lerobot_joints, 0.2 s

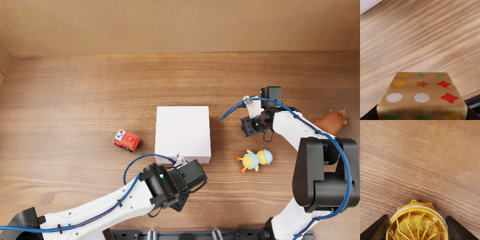R joints -2 107 62 -27 -7 -18, 384 -240 30, 30 11 -95, 30 -96 -2, 51. L joints -60 81 55 -59 -5 -31, 135 42 110, 12 -4 -99, -48 -88 -2, 49. Camera 29 6 850, 43 1 -91, -1 -100 -2
{"right_j1.pos": -1.6, "right_j2.pos": 107.0, "right_j3.pos": 61.5, "right_j4.pos": -26.8, "right_j5.pos": -6.9, "right_j6.pos": -18.1, "right_grip.pos": 53, "left_j1.pos": -60.3, "left_j2.pos": 81.1, "left_j3.pos": 54.8, "left_j4.pos": -58.9, "left_j5.pos": -5.5, "left_j6.pos": -30.9, "left_grip.pos": 51}

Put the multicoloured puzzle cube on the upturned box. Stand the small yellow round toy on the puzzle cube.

{"right_j1.pos": -2.2, "right_j2.pos": 101.1, "right_j3.pos": 64.1, "right_j4.pos": -33.0, "right_j5.pos": -7.1, "right_j6.pos": -18.3, "right_grip.pos": 11, "left_j1.pos": -61.1, "left_j2.pos": 79.7, "left_j3.pos": 56.9, "left_j4.pos": -59.8, "left_j5.pos": -5.6, "left_j6.pos": -32.1, "left_grip.pos": 8}
